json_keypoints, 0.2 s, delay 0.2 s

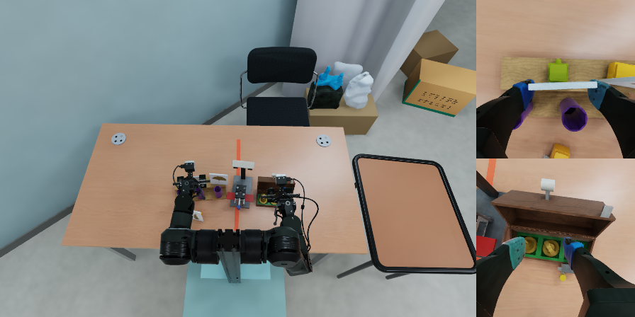R 324 -192 151, 67 7 -74, 8 -100 -2, 41. L 391 199 112, 57 6 -82, 10 -99 -1, 60. Camera -179 -37 1311, 50 2 -87, 1 -100 -1
{"right": {"points": [243.1, -200.2, 239.2, 321.2, -161.7, 151.2, 325.9, -222.8, 149.9]}, "left": {"points": [322.7, 191.9, 209.9, 395.2, 160.0, 111.4, 387.0, 239.0, 111.9]}}

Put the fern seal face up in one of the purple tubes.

{"right": {"points": [208.4, -210.9, 216.6, 286.6, -168.5, 130.3, 294.8, -230.5, 129.8]}, "left": {"points": [322.7, 191.9, 210.0, 393.1, 180.0, 111.6, 389.1, 218.8, 111.8]}}
